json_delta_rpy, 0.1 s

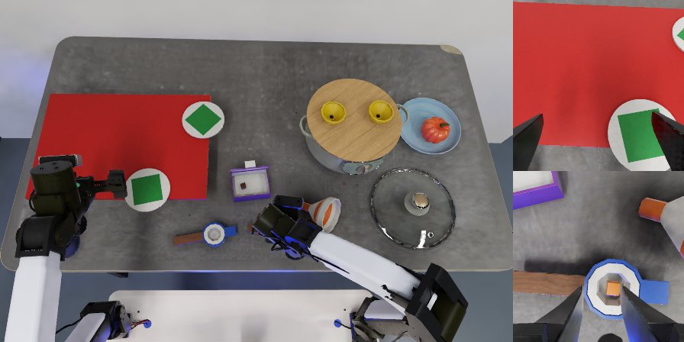R 220 -107 71, 35 -3 -93, -12 -99 -1, 29. L 299 319 243, 70 5 -71, 7 -100 0, 87. Camera -1 -3 993, 38 -3 -92, -1 -100 3

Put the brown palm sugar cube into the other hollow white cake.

{"right": {"position": {"x": 9.3, "y": 9.1, "z": 2.0}, "rotation": {"roll": 0.1, "pitch": -0.6, "yaw": 2.1}}, "left": {"grip": 1.00}}
